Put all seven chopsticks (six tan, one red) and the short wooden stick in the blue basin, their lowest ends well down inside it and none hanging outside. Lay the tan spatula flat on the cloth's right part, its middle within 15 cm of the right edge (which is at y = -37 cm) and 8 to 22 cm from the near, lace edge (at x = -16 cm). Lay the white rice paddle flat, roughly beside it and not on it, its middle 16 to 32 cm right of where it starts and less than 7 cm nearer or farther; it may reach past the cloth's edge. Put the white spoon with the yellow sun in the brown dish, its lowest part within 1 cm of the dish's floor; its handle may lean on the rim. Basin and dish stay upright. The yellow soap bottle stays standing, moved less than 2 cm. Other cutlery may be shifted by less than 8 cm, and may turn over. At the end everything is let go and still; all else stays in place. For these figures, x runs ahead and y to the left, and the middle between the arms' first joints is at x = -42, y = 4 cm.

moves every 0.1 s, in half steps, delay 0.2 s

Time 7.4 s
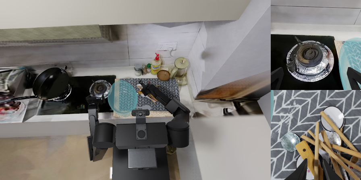C562 R512817414464587535569500572023e590772348 L414781388496536593600497506100e417793271

R499510497
hold
hold
hold
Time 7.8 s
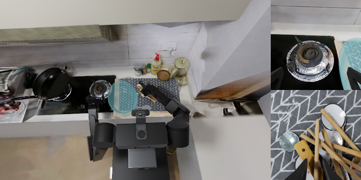C562 R512819414464587534569500572023e590773347 L414781388496536593600497506100e417793271

hold
R500502500
R502504501
R502504501502500501477
R502502501502500501477
R501502498500500500490
R503502499
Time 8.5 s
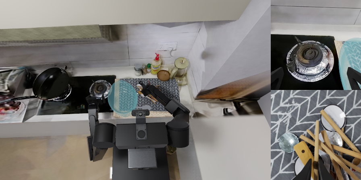C562 R512819414464586535569500572008e590773347 L414781388496536593600497506100e417793271

hold
hold
R503482499
R503460499
R501420503
